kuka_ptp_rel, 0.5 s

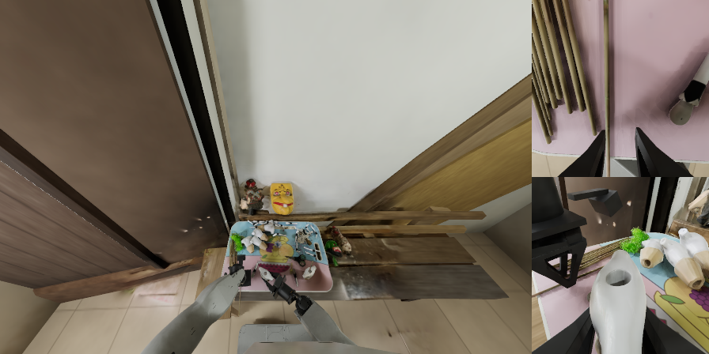R joints 13 -15 35 73 -1 27 17, 351 63 60, 59 79 -17, 80 -60 1, 35. L joints -7 33 -37 -94 81 43 -53, 340 185 26, 11 0 -99, 6 -100 1, 26. Torso joints -76. Base. Camera 156 60 957, 72 0 -70, 0 -100 0

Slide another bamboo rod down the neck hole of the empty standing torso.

R: GRIP(28.7)
L: PTP_REL {A1 3.93, A2 1.49, A3 -3.95, A4 1.87, A5 4.08, A6 -1.17, A7 -0.81}
L: GRIP(26.6)
